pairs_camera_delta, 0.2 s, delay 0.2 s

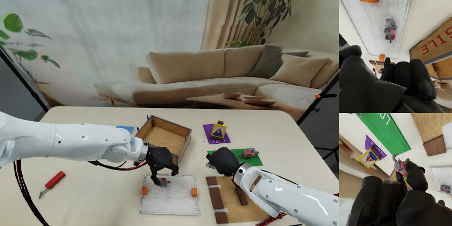R 198 216 666, -23 54 81, 27 83 -48, 21, tips -4 -138 189, -4 -166 188, -20 -127 109, -5 -129 101, 11 -125 93. L -21 256 620, 17 97 18, 74 -25 63, 58, tips -40 98 194, -37 167 191, -33 122 110, -15 126 104, -3 128 97. Camera 704, -1 -72 -70

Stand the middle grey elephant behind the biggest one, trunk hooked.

R: position x=+48 y=-21 z=+22 rotation rx=-5.0 ry=+6.7 rz=-1.0 grip=-18 thumb thumb_x=+0 thumb_y=+0 thumb_z=+0 middle middle_x=+0 middle_y=+0 middle_z=+0 ring ring_x=+0 ring_y=+0 ring_z=+0 little little_x=+0 little_y=+0 little_z=+0 | L: position x=+0 y=+4 z=-1 rotation rx=+6.6 ry=+4.0 rz=+4.7 grip=+3 thumb thumb_x=+1 thumb_y=+0 thumb_z=+0 index index_x=+1 index_y=-1 index_z=+0 middle middle_x=+0 middle_y=+0 middle_z=+0
